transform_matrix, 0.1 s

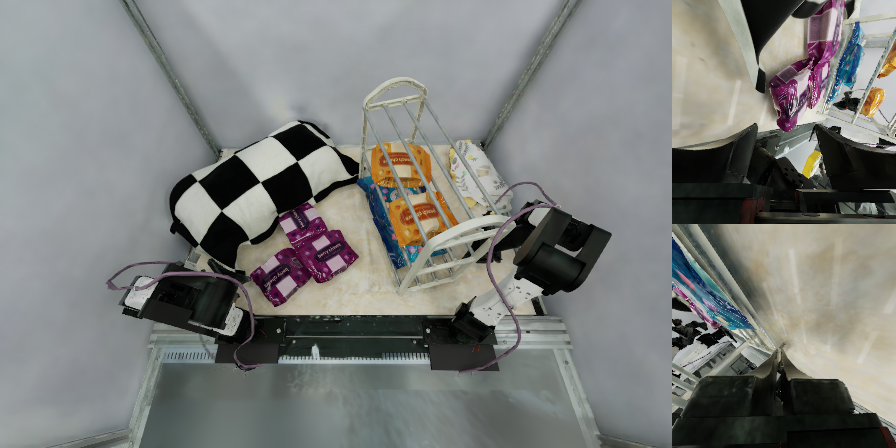R 209 -359 51, 12 59 -80, -29 -75 -60, 5. L 110 330 96, 61 -52 -59, 30 -55 78, 90. Camera -115 17 856, 49 4 -87, 0 -100 -4
right matrix: 0.951 -0.288 0.115 0.209 -0.299 -0.748 0.592 -0.359 -0.084 -0.598 -0.797 0.051; gripper: 0.005
left matrix: 0.735 0.296 0.610 0.110 0.654 -0.545 -0.524 0.330 0.177 0.784 -0.595 0.096; gripper: 0.090

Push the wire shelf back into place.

right matrix: 0.951 -0.287 0.116 0.209 -0.298 -0.749 0.591 -0.359 -0.082 -0.597 -0.798 0.051; gripper: 0.004
left matrix: 0.750 0.300 0.590 0.111 0.652 -0.488 -0.580 0.313 0.114 0.819 -0.562 0.095; gripper: 0.091
